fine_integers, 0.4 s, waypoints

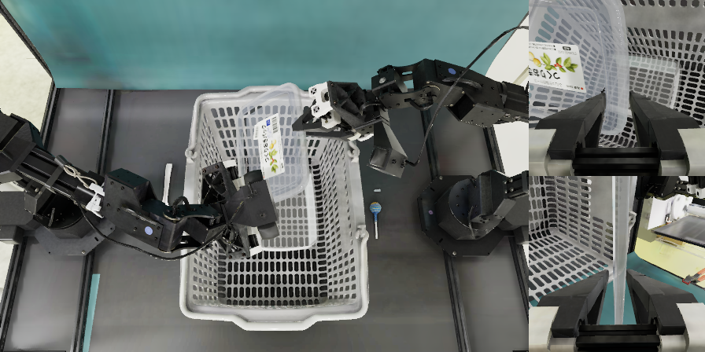R 35 -60 386, -2 77 -64, -13 63 77, 13. L -66 10 315, 45 -57 -69, -89 -29 -35, 22. Camera -313 3 992, 40 1 -92, 0 -100 -1
3493,-6023,38611,-1941,27968,13216,1283,-6592,1038,31533,21069,-17717,11541,2151

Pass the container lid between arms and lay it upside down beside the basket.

3571,-5640,38101,-1775,28008,13319,459,-6392,1039,31933,21079,-17599,11580,0
